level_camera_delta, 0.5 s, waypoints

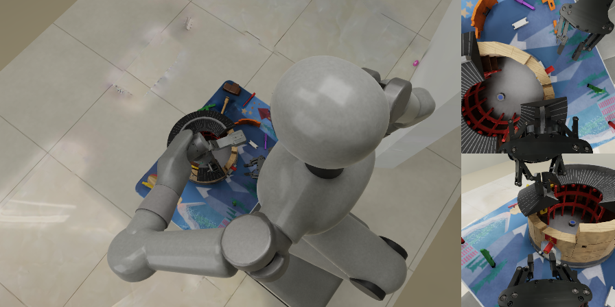R 62 1335 359, -94 34 -4, -4 0 100, 25. L -55 1271 366, 24 97 11, 45 -1 -89, 7. Camera 1431, 0 95 30, 100 0 0

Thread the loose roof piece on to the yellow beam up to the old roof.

R500499500500500500501 L482499494501523501495
